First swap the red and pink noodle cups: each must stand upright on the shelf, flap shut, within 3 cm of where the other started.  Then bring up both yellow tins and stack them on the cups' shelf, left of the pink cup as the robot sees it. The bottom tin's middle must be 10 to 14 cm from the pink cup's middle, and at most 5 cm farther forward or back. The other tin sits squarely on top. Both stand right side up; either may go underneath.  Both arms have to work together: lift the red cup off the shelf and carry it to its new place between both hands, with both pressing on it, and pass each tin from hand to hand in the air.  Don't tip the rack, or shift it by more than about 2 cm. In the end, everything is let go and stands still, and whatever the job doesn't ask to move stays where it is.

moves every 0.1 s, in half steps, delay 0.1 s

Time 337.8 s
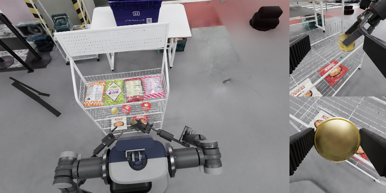C561 R465886385460577550577499563061e578814319 L444872366565520573575500433073e380814232

R473458449 L551542493500514500500
R481470466500496500500 L534530498500508500500
R490484481 L518514500
R494496495 L506502501
hold
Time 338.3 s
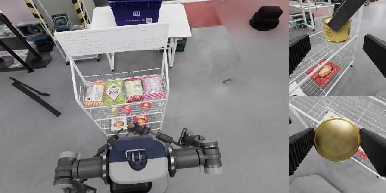C561 R461879377458577548576500565061e576814316 L452879365570520568570500428073e382817240

hold
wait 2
L518502520
L536504538
L547502547
L548504545
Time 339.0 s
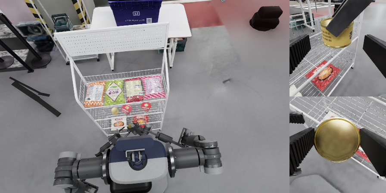C561 R461879377458577548576500565061e576814316 L458880371570520568570500428073e385819244

L540504540
L535504534
L520502520500500498495
L505498507500500498495
L500500500500500500482
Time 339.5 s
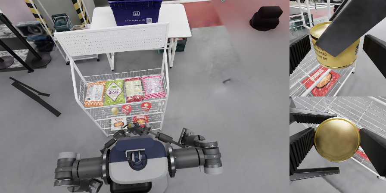C561 R461879377458577548576500565061e576814316 L465881377571519568570500428069e391821251

L498500498500500500485
L500500498500500500491
L500500500500500500493
L500500500500500500493
L500500500500500500493
R502498498500500500514
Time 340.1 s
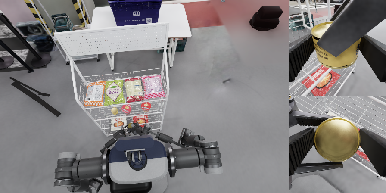C561 R461879377458577548576500565061e577815316 L465881377570519568570500428061e391821251

R502498498500500500514
R509482489500500500512
R518466478500500500505
R528450467 L479498492
R534442461 L457496484500498500490
